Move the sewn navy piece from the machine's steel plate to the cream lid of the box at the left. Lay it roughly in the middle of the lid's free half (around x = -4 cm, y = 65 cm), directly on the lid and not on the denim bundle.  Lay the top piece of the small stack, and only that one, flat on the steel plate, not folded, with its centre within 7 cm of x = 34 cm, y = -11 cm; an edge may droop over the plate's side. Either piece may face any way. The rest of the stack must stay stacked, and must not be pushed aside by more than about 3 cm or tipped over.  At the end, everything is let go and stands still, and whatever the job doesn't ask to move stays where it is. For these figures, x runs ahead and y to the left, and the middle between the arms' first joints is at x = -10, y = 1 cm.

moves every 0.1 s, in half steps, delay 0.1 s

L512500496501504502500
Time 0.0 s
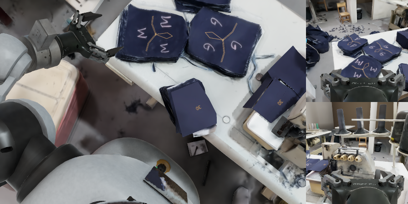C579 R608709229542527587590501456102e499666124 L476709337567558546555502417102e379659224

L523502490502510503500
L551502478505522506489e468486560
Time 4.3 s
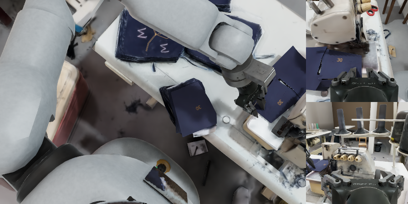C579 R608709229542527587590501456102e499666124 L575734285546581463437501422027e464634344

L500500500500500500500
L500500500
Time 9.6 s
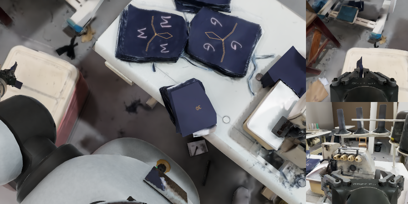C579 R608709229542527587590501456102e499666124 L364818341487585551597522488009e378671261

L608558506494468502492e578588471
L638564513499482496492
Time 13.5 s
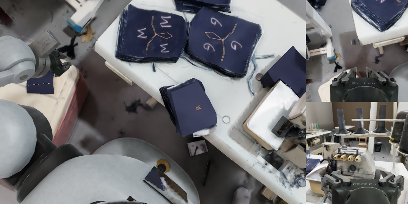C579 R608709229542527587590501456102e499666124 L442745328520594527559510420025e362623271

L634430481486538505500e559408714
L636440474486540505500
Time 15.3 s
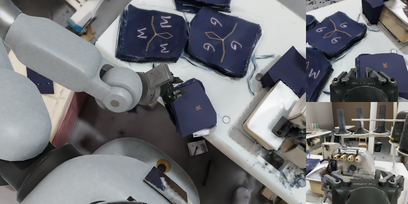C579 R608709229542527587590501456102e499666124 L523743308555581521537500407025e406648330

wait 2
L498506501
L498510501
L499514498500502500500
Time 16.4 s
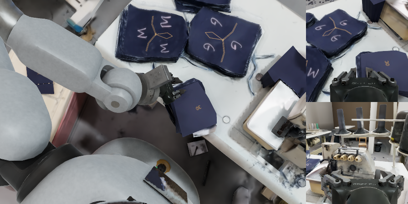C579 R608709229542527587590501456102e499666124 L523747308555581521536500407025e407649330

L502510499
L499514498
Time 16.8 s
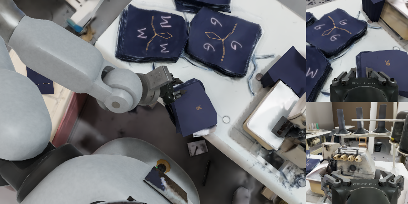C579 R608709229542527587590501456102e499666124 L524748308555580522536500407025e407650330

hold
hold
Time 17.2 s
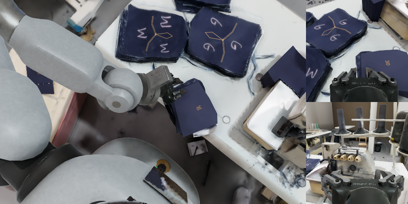C579 R608709229542527587590501456102e499666124 L524748308555581521536500407025e407650330

L500502500502500499475
L500502500502500499483
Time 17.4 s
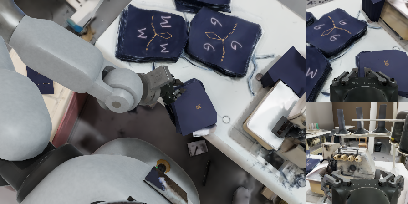C579 R608709229542527587590501456102e499666124 L524748308555581521536500407013e407650330

L499504498500500500493
L500504500500500500492
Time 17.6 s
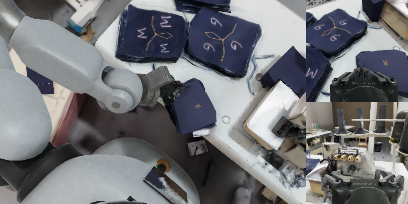C579 R608709229542527587590501456102e499666124 L524748308555580522536500407009e407650330

L500502500500500500492
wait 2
L501488494500502500492
L503476490501504502492
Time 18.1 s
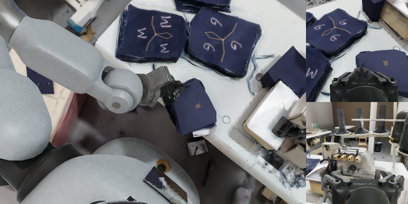C579 R608709229542527587590501456102e499666124 L524748308555581521536500407009e407650330

L510442477506510501492
L519414468508514501492
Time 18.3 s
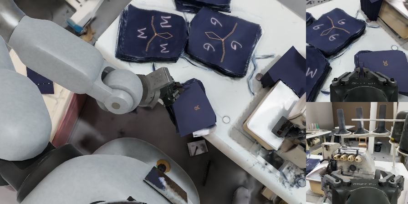C579 R608709229542527587590501456102e499666124 L523746307554581521534502406009e407650330

L531388449510520500492
L546374438512524499492
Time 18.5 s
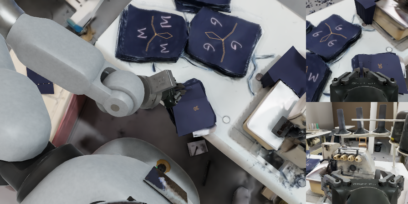C579 R608709229542527587590501456102e499666124 L525735303554582521527507404009e410649332

L563380422510540497492
L574394419509554496492
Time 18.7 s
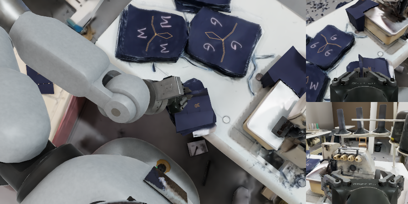C579 R608709229542527587590501456102e499666124 L531724294556581517514510402009e415649334

L579412419512558496492
L584422419512558496492
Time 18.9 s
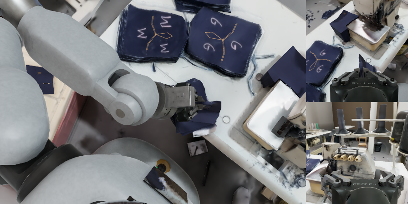C579 R608709229542527587590501456102e499666124 L538715286559580507494513401009e426645339

L584452419509558498492e650380555
L584476429506556498492e633394529
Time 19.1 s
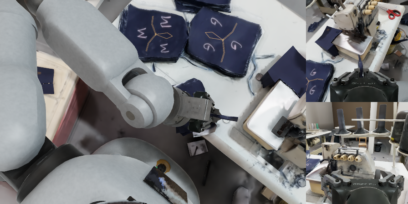C579 R608709229542527587590501456102e499666124 L545711278560580498478515404009e436638343

L582506450506552498492
L581528468504546499492
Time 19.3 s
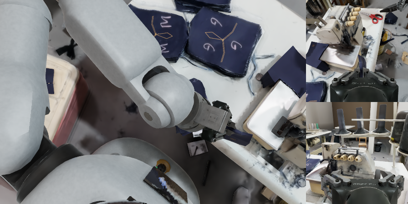C579 R608709229542527587590501456102e499666124 L555709268559579484454517413009e452628346

L577558509503530500492
L580576542502516499492e565478493
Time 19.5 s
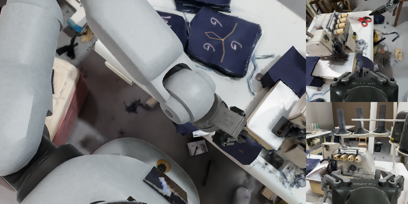C579 R608709229542527587590501456102e499666124 L562714266556579476442517420009e459626345

L572574571500504503492e552476493
L569558584
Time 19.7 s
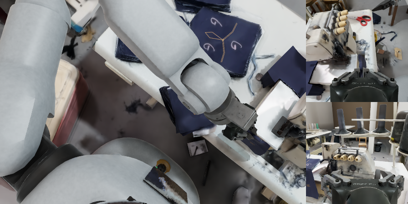C579 R608709229542527587590501456102e499666124 L569723271554580473440515422009e464624345

L569542594500498503492
L565538592497498502492
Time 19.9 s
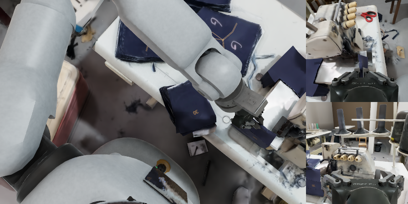C579 R608709229542527587590501456102e499666124 L575727278553580472439513422009e468624344

L564530594495498504492
L562526591494498505493
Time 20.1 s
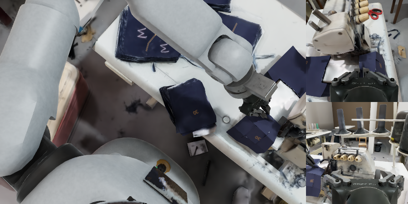C579 R608709229542527587590501456102e499666124 L581731287552580470439511421009e471624343

L557516578495496504492
L547512562498496504492
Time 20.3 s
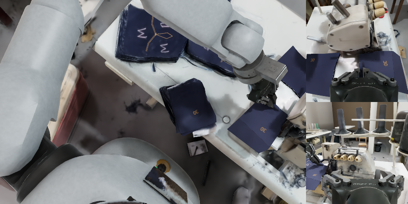C579 R608709229542527587590501456102e499666124 L586733294551580469440508421009e474624342

L537506529
L533502510
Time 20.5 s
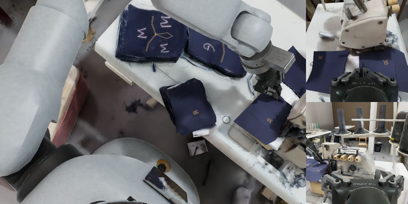C579 R608709229542527587590501456102e499666124 L589734297550581469440507421009e476625342

L517500499
L509498498
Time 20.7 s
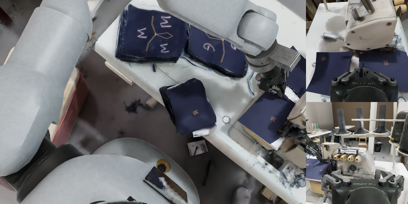C579 R608709229542527587590501456102e499666124 L592734298550581469440507420009e478625341

L502496499
L502496496
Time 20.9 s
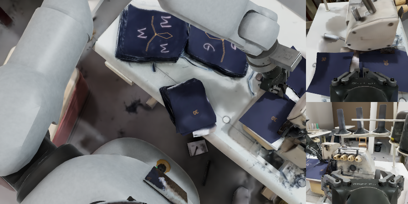C579 R608709229542527587590501456102e499666124 L592734298550581469440507420009e479625341

L502496496
L502496496
L500496497
hold
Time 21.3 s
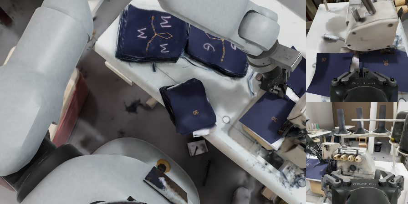C579 R608709229542527587590501456102e499666124 L592734298550581469440507420009e479626341

hold
hold
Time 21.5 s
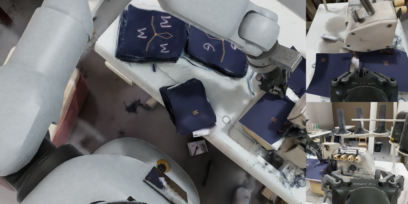C579 R608709229542527587590501456102e499666124 L592734297550581469440507420009e479625341

hold
L501498502500498500518
L501500502500498500518
L500500500500500500516
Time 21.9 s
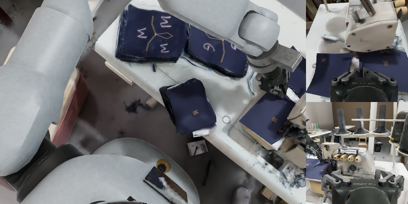C579 R608709229542527587590501456102e499666124 L592734297550581469440507420020e479625341

L498502501500500500506
hold
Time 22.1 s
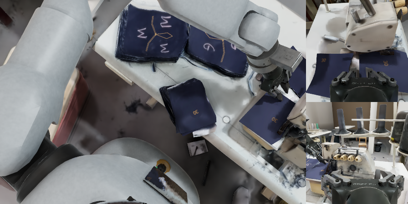C579 R608709229542527587590501456102e499666124 L592734297551581469440507420025e479625341

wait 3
L500498500
hold
L497486500
L494474502
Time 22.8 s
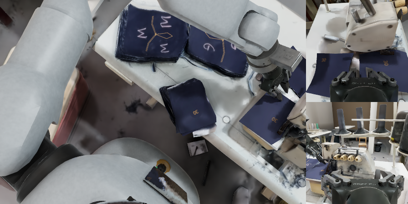C579 R608709229542527587590501456102e499666124 L592733298550581469440507420025e478625341

L482448506
L470432507
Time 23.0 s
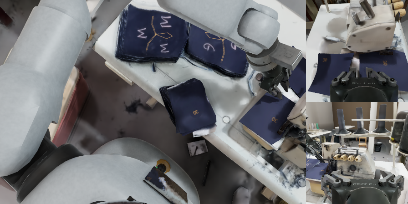C579 R608709229542527587590501456102e499666124 L590729299550581470441507420025e476622342

L437428516500492493517
L406432519499486488517
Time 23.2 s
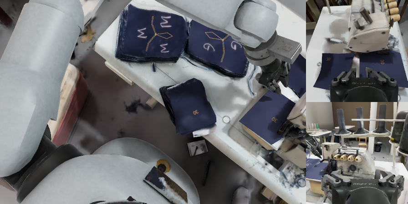C579 R608709229542527587590501456102e499666124 L586721302553580472443509418029e467619344

L382442517499486488527
L385440507499490488518
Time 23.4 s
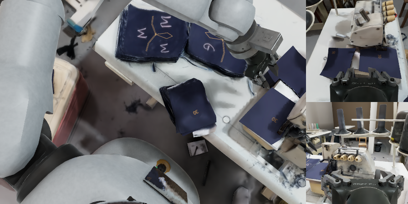C579 R608709229542527587590501456102e499666124 L574716305558577475449511415045e452616346

L401450505498492491521
L420458503498492491513
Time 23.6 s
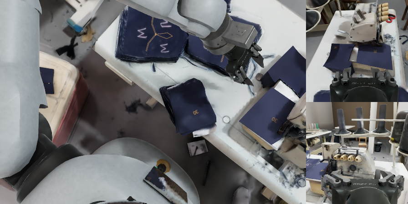C579 R608709229542527587590501456102e499666124 L563711307561576477453512413058e438614346

L448470502500494493512
L464482499499496496506
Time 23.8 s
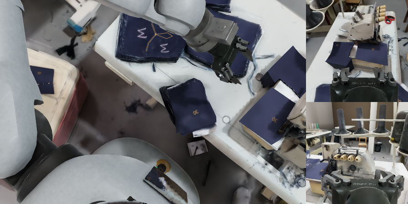C579 R608709229542527587590501456102e499666124 L558708308564574479455513412065e431614344

L486490498
L496496498
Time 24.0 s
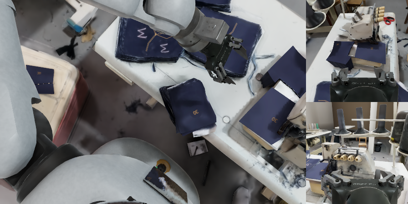C579 R608709229542527587590501456102e499666124 L555707308565573479456513411069e426614343

L502496499
hold
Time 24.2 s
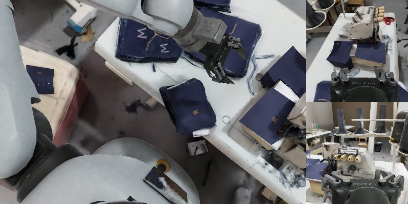C579 R608709229542527587590501456102e499666124 L555707308565573479456513411069e426614343

hold
hold
